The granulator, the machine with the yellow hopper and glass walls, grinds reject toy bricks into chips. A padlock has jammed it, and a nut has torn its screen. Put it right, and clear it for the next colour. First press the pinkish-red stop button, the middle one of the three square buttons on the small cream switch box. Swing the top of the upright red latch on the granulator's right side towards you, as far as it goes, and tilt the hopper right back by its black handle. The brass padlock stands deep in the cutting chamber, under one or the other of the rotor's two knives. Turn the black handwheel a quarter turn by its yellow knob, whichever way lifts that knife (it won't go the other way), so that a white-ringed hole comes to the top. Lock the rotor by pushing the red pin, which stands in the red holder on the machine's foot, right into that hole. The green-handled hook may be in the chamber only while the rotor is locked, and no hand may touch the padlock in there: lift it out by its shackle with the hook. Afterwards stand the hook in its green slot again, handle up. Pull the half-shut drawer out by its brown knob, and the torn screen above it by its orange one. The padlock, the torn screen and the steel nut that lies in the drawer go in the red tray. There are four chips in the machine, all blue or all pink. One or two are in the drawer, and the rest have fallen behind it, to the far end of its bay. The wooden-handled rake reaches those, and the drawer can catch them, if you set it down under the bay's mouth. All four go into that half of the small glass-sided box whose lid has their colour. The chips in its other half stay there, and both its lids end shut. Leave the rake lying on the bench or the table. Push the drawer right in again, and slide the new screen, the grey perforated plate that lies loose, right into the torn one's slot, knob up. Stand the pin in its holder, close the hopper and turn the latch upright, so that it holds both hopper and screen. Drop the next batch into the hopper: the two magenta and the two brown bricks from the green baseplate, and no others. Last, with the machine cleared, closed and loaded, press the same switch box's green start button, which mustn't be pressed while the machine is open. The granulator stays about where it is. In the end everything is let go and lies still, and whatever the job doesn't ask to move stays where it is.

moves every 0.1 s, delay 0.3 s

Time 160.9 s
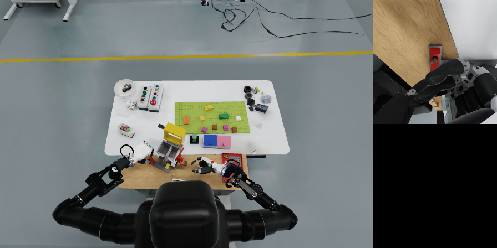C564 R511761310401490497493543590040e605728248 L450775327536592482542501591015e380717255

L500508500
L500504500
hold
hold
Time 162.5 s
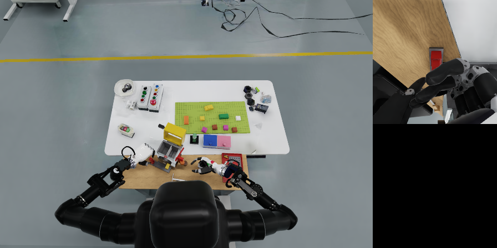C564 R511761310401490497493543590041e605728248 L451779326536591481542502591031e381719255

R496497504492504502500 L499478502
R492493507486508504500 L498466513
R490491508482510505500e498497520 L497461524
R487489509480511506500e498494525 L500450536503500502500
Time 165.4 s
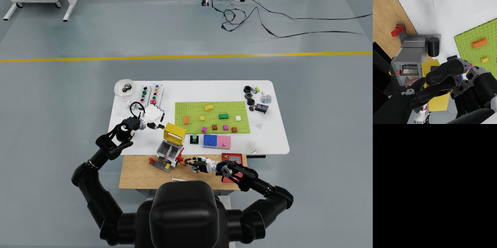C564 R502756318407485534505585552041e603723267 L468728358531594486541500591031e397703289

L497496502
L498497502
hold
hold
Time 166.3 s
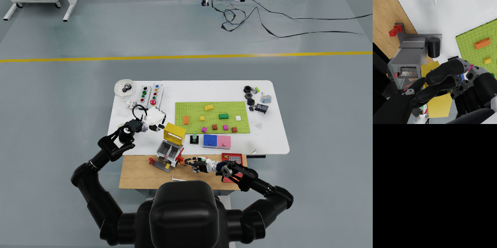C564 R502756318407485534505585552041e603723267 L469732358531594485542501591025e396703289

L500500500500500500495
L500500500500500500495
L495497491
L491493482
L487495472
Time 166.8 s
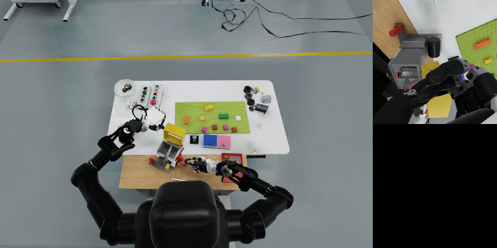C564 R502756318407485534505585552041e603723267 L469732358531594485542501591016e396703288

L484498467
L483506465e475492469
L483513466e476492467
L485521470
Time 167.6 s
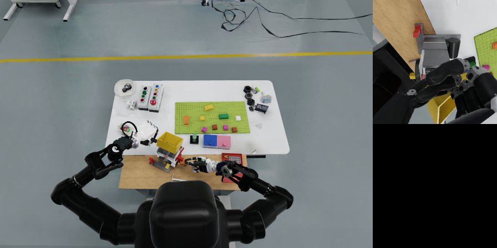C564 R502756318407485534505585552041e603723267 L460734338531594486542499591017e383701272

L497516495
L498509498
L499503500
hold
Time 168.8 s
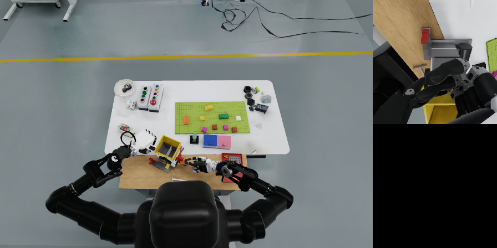C564 R502756318407485534505585552041e603723267 L456744332531594485542501591031e380702266

R493499503 L498491501
R487499505 L495482502
R485498505 L490481505501498500500
R487498504e494491519 L488486505
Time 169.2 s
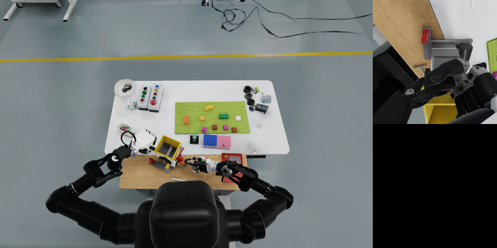C564 R501756318407485535505585552041e603723267 L457744332531594485542501591031e380702266

R492499502e499485517 L478500507500490500500
R499500502 L468511509500483499500
L461521507499479500500
L457525506498478501500
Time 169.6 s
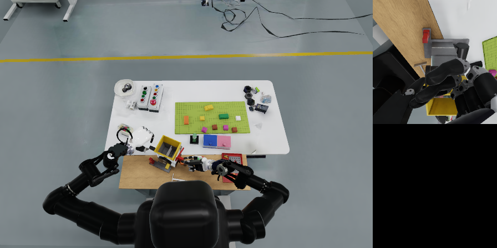C564 R496755319408484534505585552041e600722272 L453738334532594487539500592031e379699264

Re502488507 L466521503498483501500
Re502486509 L476515502498489501500
L488508501499495501500
L495503500
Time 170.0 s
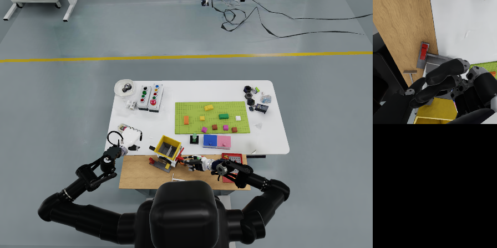C564 R496755320407484534505585552041e600720274 L439745338535594496512499599031e377699259

L499501499
hold
hold
hold
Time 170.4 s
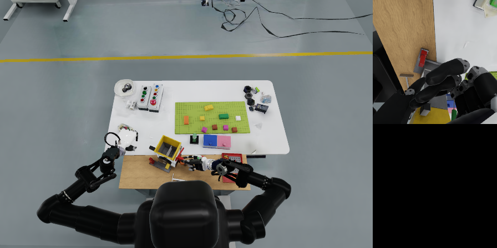C564 R496755320407485534505585552041e601717276 L435747339534594498505500600031e376699257

hold
hold
hold
R500500500500500500463 L499500500500500500540
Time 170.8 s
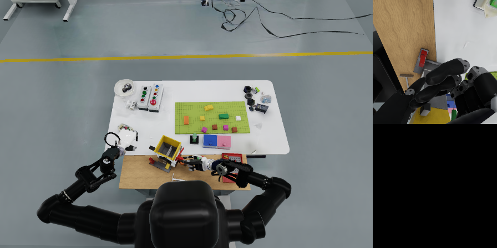C564 R496755320407485534505585552041e601717276 L435747339534594498505500600031e376699257

R500500500500500500463 L500500500500500500540
R500500500500500500486 L500500500500500500540
R500499500500500500492 L500500500500500500526
R500499500500500500492 L500500500500500499514
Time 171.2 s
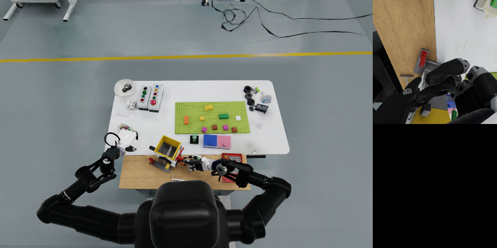C564 R496755320407485534505585552021e601717276 L434747339534594498505500600058e376699257

R500500500500500500492 L500500500500500499505
hold
hold
hold
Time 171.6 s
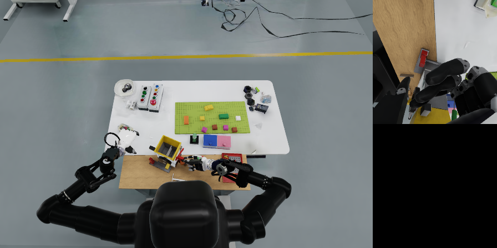C564 R496755320407485534505585552019e601717276 L435747339534594498505500600089e376699257

R499500500
R498500500
R497499501
R497496502e499492507
R499492506e500487509
R501488510
R503488512
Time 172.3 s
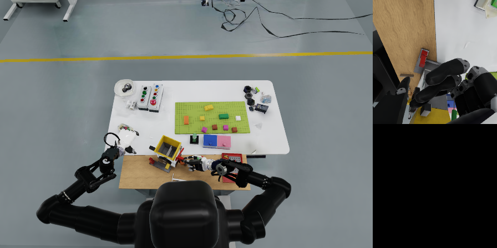C564 R496756319407486535506586551019e601716277 L434747339535594498505500600090e376698257

R503489514
R504492515
R504493516e500487507
R505496515e500487507
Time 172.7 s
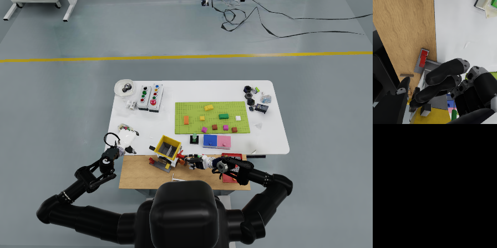C564 R497753322407486534506586551019e601712278 L434747339535594498505500600090e376698257

R505498515
R502499509
R501499505
R501499505
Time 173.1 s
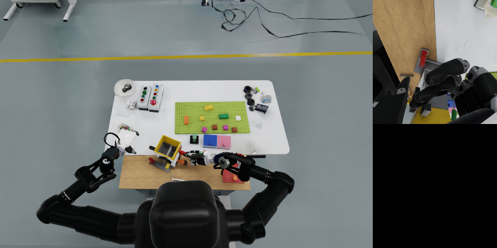C564 R499751327407485534505585552019e601708280 L434747339535594498505500600090e376698257

R501499505
R501499505
R501499505
R501499505
R501499505
R501499505
R501499505
R501499505
R501499505
R501499505
R501499505501501500532
R501499505501501500532
R501499504501501500520
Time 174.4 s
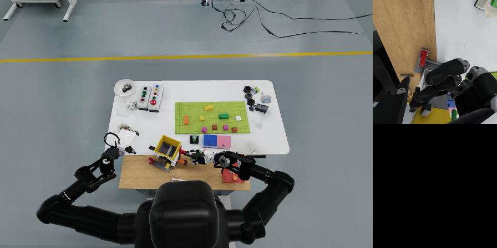C564 R499751327407485534505585552019e601708280 L434747339535594498505500600090e376698257

R500501499500500500506
hold
hold
hold
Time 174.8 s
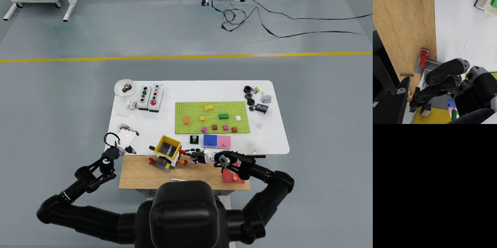C564 R500751329407484535505585553040e601708280 L434747339535594498505500600090e376698257

R508502496
R518503493
R526506500502497494500
R528508507504494490500
R534509520508491483500
R540511527510488478500e497467513
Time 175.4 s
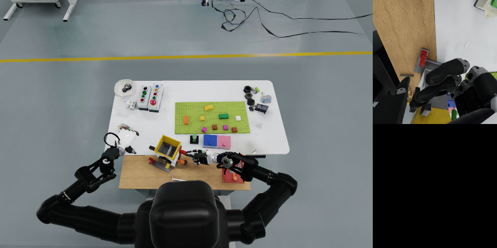C564 R504752327407485533506585553041e603706278 L434747339535594498505500600090e376698257

R543510532511486476500e493466516
R545510533512486475500
R544511533512486476500
R542511531511485476500
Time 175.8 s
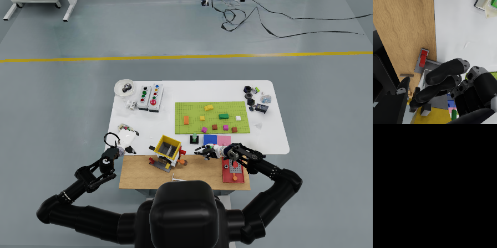C564 R518757333402507517517576563041e604697281 L434747339535594498505500600090e376698257

R542512531511486476500e484479515
R541511530511486477500e483479515
R542510530512485476500
R540511530512485476500
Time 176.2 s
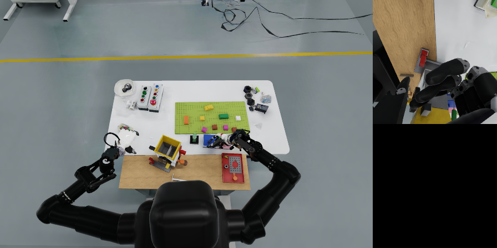C564 R538764347410544499525554580041e599689286 L434747339535594498505500600090e376698257

R538512528511485476500
R537512527510486476500
R537512526510486476500e484496511
R536512525510485476500e485498510
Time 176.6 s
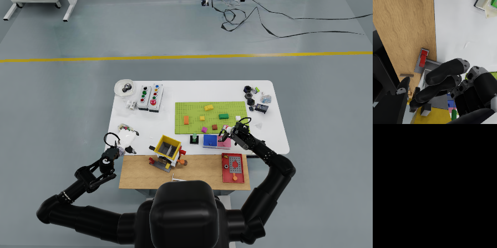C564 R555770358433574491521530593041e593685291 L434747339535594498505500600090e376698257

R535510525511485476500
R533511524511485476500
R532513520511486476500
R531513519510486476500
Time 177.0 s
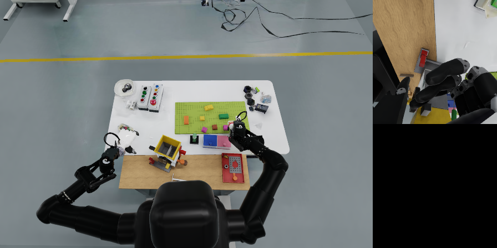C564 R569774368461592492509513599041e588686295 L434747339535594498505500600090e376698257

R528511516509487478500
R525510515509488480500
R518508510506491485500
R512506506504494490500
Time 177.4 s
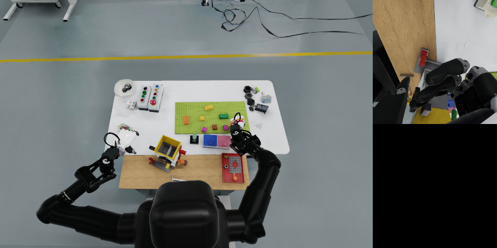C564 R582779377495600503489497599041e584690298 L434747339535594498505500600090e376698257

R506502504503497495500
R503501500
hold
hold
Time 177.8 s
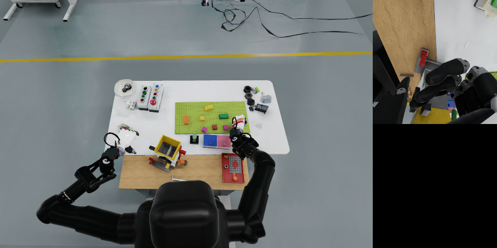C564 R589781381514598512476492597041e582695299 L434747339535594498505500600090e376698257

hold
hold
hold
hold
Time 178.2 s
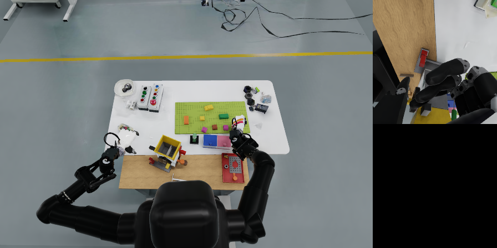C564 R589781380514598512475492597041e581696299 L434747339535594498505500600090e376698257

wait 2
R493508501
R485515501
R484523499
R489525499
R495523499
R497520499
R499511499
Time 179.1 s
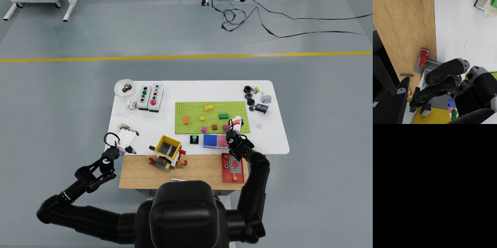C564 R585787381515598513475491596041e578700300 L434747339535594498505500600090e376698257

R499505499
hold
hold
R499502499
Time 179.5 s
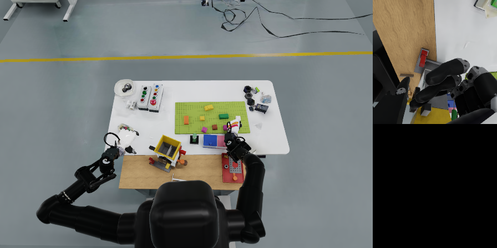C564 R584793381515598513475491596041e575706299 L434747339535594498505500600090e376698257

hold
hold
hold
hold
R500500500500501500473
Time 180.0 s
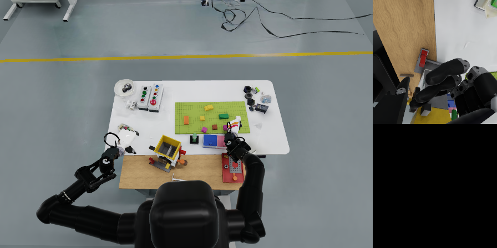C564 R584793381515598512475492597041e575706299 L434747339535594498505500600090e376698257

R500500500500501500473
R501500500499500500487
R501500500499500500491
R501500500500500500491
R500500500500500500491
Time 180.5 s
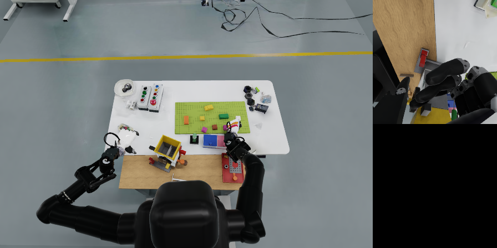C564 R584793381514598512476492597031e575706299 L434747339535594498505500600090e376698257

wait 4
R500490500
R500480500
R496473500501498500490
R492473498501496500490
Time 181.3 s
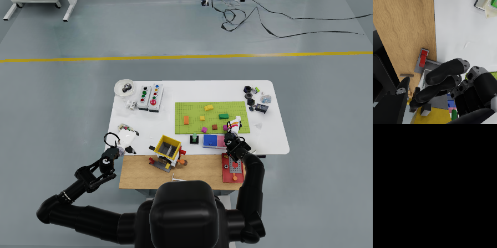C564 R584793381514598511476492597031e575705299 L434747339535594498505500600090e376698257

R477472491500490501490
R464470486500485501490
R453465481500481502490
R451462480500480503490
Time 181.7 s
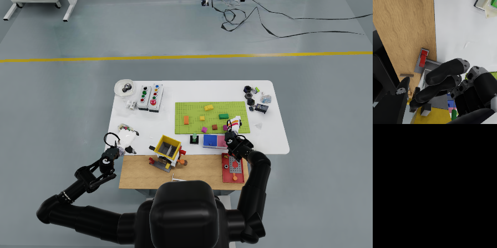C564 R581784379513598512471493595031e579696299 L434747339535594498505500600090e376698257

R450459480501480503490
R450459480501480503490
R449459479501480503490e511473487
R449459479501481503490e511477486
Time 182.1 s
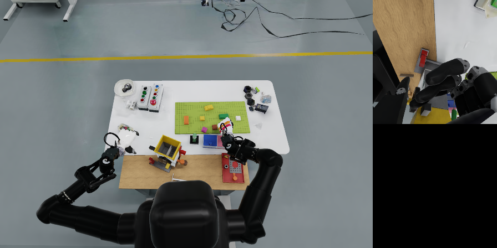C564 R562771371507599513447492584031e583681297 L434747339535594498505500600090e376698257

R449459479501482504490
R449459480501481504490
R449461479502481503490
R448462479503481503490
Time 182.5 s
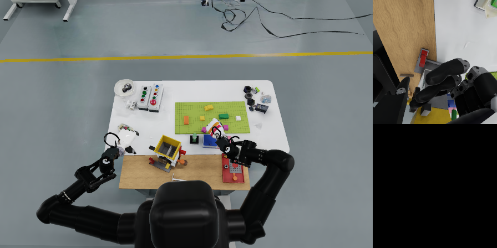C564 R541756362499599514426490566031e587670292 L434747339535594498505500600090e376698257

R446464478503481504490
R445465478503481504490e496492498
R443470476503480504490e493496502
R442474475503480504490
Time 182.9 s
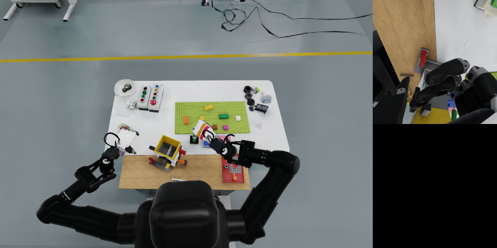C564 R521741353490598515412485544031e586663289 L434747339535594498505500600090e376698257

R441481474503480504490
R439486474504480504490
R447495477504482504490
R455502479504484503490e480513515
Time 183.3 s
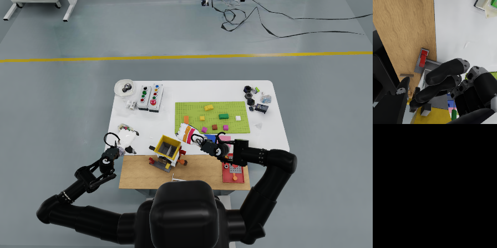C564 R495730342480597514404478514031e581661291 L434747339535594498505500600090e376698257

R471511487502490502490e486516513
R482516492501494501490
R492519497
R498521499
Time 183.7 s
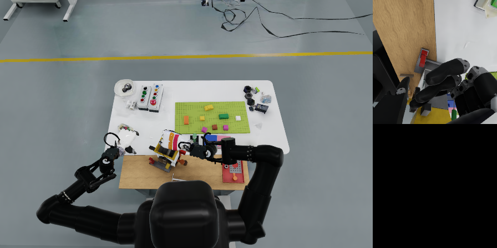C564 R478729335473595514404474493031e574663296 L434747339535594498505500600090e376698257

R500513500
R500505500
hold
hold
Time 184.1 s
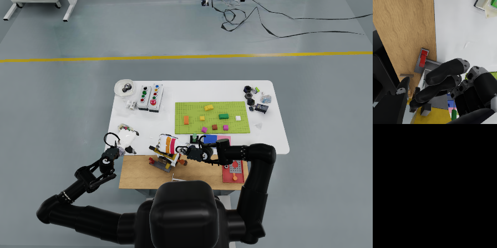C564 R475737333472595513404474490031e570668299 L434747339535594498505500600090e376698257

R499499501500500501521
R499499501500500501521
R500500501500500500512
hold
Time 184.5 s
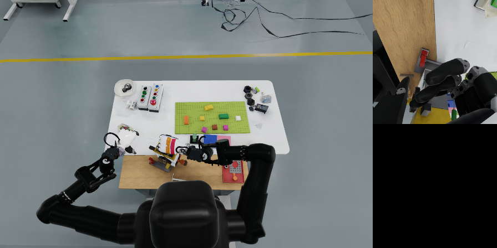C564 R475737333472595513404473490031e570668299 L434747339535594498505500600090e376698257

hold
hold
hold
R500489500
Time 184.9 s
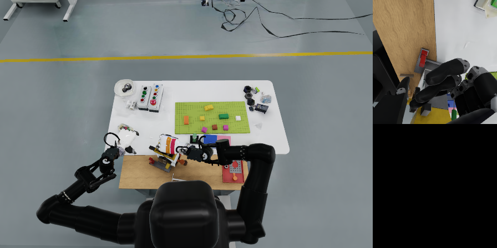C564 R475737333472595513404473490041e570668299 L434747339535594498505500600090e376698257

R500479500
R504478503500502500500
R508484506500503500500
R523494516498508499500
R536502524497513498500
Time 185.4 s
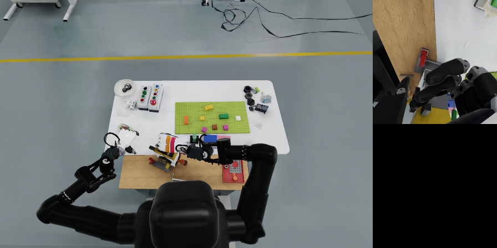C564 R475732333472595513404473490041e572666298 L434747339535594498505500600090e376698257

R548513530496518498500
R553521531496520498500
R556529531496521498500
R555531529496521499500e521521498
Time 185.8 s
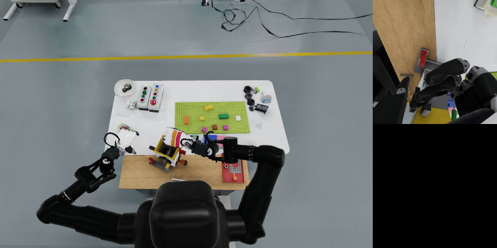C564 R485730341475596514403475504041e577664295 L434747339535594498505500600090e376698257

R556535528496522500500e520525499
R555536528496522501500
R555538526496522500500
R554537526496522501500
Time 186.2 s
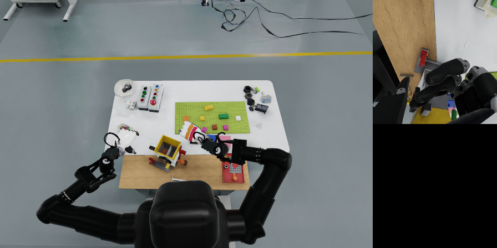C564 R507741353481597516408477533041e584670294 L434747339535594498505500600090e376698257

R553538525496522502500
R553538525497523501500
R553539524496524501500e504532501
R552538524496524502500e502534501
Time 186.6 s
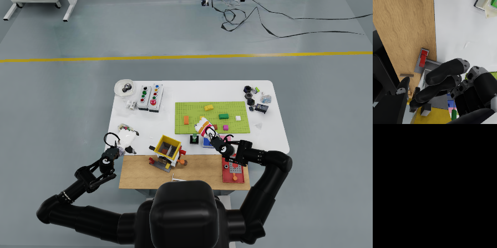C564 R531757365485597516426478563041e588680294 L434747339535594498505500600090e376698257

R555538524496525503500
R554537524496525503500
R548532523497523503500
R542529520497521503500
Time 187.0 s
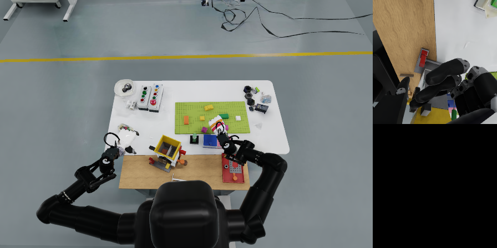C564 R550770374487598516449479583041e588690295 L434747339535594498505500600090e376698257

R531521514497516502500
R521515509498511501500
R509507504499505501500
R503503500
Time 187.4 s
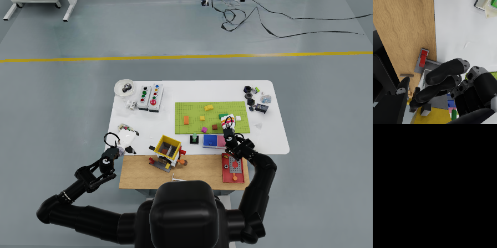C564 R568781383488598516478482596041e584701297 L434747339535594498505500600090e376698257

hold
hold
hold
R496506500
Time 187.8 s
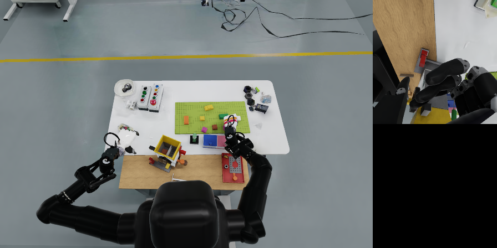C564 R572784385488598516485483597041e581705297 L434747339535594498505500600090e376698257

R491512500
R491518499
R495519499
R499517499
R499515500
R499508500
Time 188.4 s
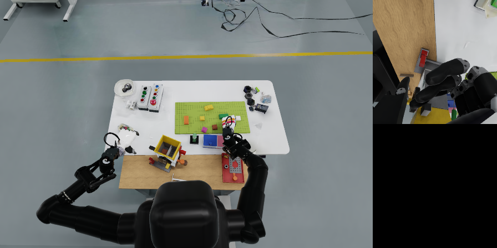C564 R570789385488598516485483597041e578707298 L434747339535594498505500600090e376698257

R499503499
hold
hold
hold
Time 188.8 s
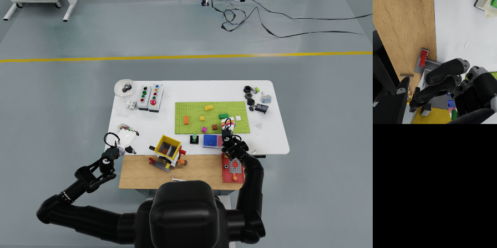C564 R570793385488598515485483597041e576711297 L434747339535594498505500600090e376698257

R500500500500500500473
R500500500500500500473
R500500500500500500487
R500500500500500500490
